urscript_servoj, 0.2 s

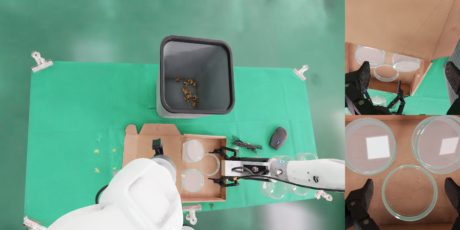R joints 113 -49 -114 69 -51 -45 13, 396 -116 47, 5 50 -87, 99 -11 0, 91. L joints -131 66 92 -75 79 81 117, 422 83 192, 4 -23 -97, 99 17 0, 97. Camera 459 197 850, 16 -22 -96, -6 -98 21
servoj([1.9745, -0.8540, -1.9898, 1.2010, -0.8876, -0.7776, 0.2191]) # right
rq_move(18) # right
servoj([-2.2906, 1.1433, 1.5988, -1.3165, 1.3747, 1.4084, 2.0399]) # left
rq_move(1) # left

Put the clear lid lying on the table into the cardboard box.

servoj([2.1006, -0.7974, -2.0098, 1.2975, -0.9005, -0.8310, 0.2879]) # right
rq_move(0) # right
